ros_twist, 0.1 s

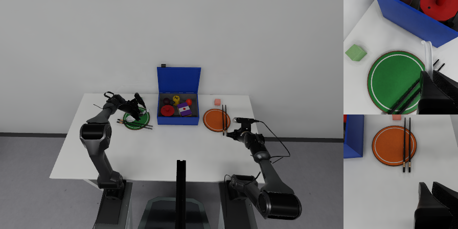R 245 -320 151, 57 -4 -82, -8 -100 0, 14. L 400 212 107, 26 -41 -88, -86 -50 -3, 13. Camera -194 15 988, 55 1 -83, 1 -100 -1

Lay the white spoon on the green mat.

right_twist: {linear: {x: 0.000, y: 0.000, z: 0.000}, angular: {x: 0.00, y: 0.00, z: 0.00}}
right_gripper: {position: 0.014}
left_twist: {linear: {x: 0.180, y: 0.180, z: -0.078}, angular: {x: 0.00, y: 0.02, z: 0.46}}
left_gripper: {position: 0.000}
